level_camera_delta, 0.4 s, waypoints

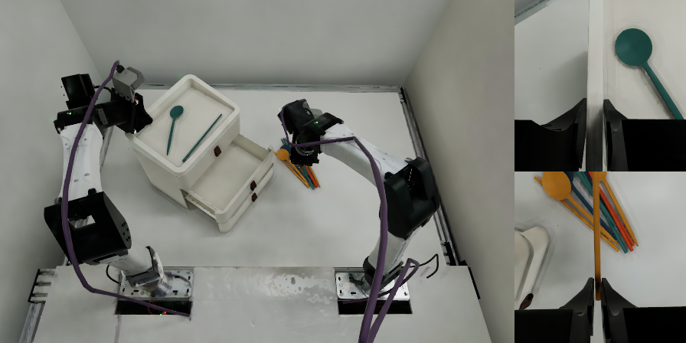R 148 819 511, 10 89 44, 99 -3 -16, 4. L -293 696 575, 49 51 71, 83 -1 -56, 16. Camera 964, 2 87 50, 100 -2 0

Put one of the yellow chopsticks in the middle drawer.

R388434455502527518496 L500500500500500500484
